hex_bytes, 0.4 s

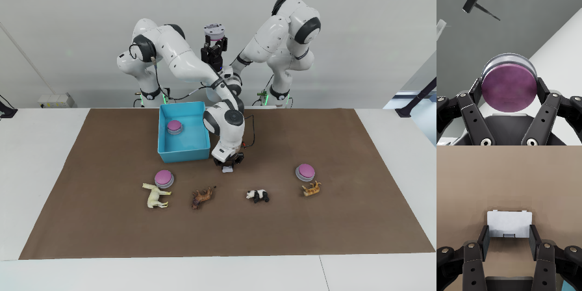R 61 873 502, -1 100 -1, -99 -1 -12, 49. L -7 412 855, 0 -100 0, 65 0 76, 79. Camera 891, 2 81 58, 100 -2 0

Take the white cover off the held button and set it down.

80A7FB7F97F97FC803A848008008008008008008DB
